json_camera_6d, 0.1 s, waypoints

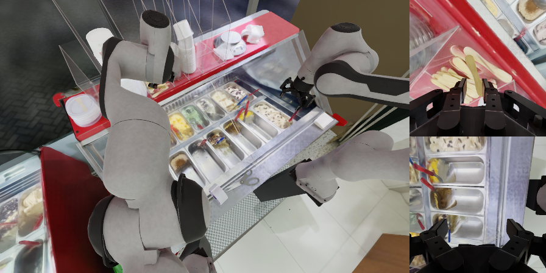R 401 -161 728, 0 45 89, 58 73 -37, 85. L -225 -246 705, -30 18 94, -21 94 -25, 24. Camera 888, 0 -45 -90
{"right": {"position": [0.401, -0.161, 0.728], "rotation": [0.815, -0.518, 0.259, 0.580, 0.725, -0.372], "gripper": 0.085}, "left": {"position": [-0.225, -0.246, 0.705], "rotation": [0.931, 0.272, 0.245, -0.210, 0.944, -0.253], "gripper": 0.024}}

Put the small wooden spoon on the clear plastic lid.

{"right": {"position": [0.401, -0.161, 0.728], "rotation": [0.815, -0.518, 0.259, 0.580, 0.725, -0.372], "gripper": 0.085}, "left": {"position": [-0.228, -0.251, 0.701], "rotation": [0.915, 0.305, 0.265, -0.223, 0.928, -0.298], "gripper": 0.027}}
